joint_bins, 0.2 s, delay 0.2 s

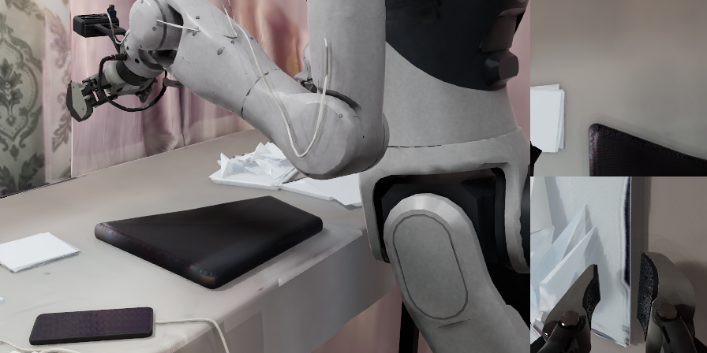R joints -50 -52 60 -56 -20 -24 67, 474 -291 28, 17 53 -83, 31 -83 -46, 26. L joints 90 -84 -92 -125 78 -7 -64, 454 235 224, 79 -13 -60, -16 -99 1, 121. Camera -445 994 451, 57 -77 -30, -80 -60 0

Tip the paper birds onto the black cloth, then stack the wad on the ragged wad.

128 127 128 130 127 126 126 54 128 128 128 128 128 128 128 255
